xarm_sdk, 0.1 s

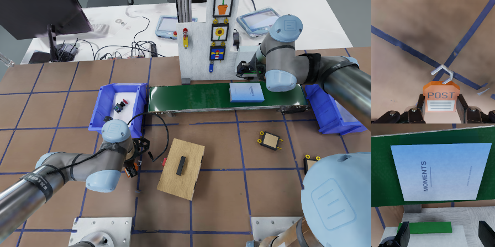R 702 -290 189, 31 -1 -95, 5 100 0, 86. L 315 258 67, -18 18 -97, -84 -53 6, 43. Camera 183 -26 814, 41 5 -91, -1 -100 -6
right.set_servo_cartesian([701.5, -289.7, 188.8, 179.8, 18.1, 177.0])
right.set_gripper_position(834)
left.set_servo_cartesian([314.6, 258.3, 66.8, 176.4, 14.6, -58.5])
left.set_gripper_position(419)

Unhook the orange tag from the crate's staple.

right.set_servo_cartesian([701.5, -289.7, 188.7, 179.9, 18.1, 177.0])
right.set_gripper_position(841)
left.set_servo_cartesian([310.0, 279.6, 53.2, 180.3, 29.9, -45.7])
left.set_gripper_position(308)
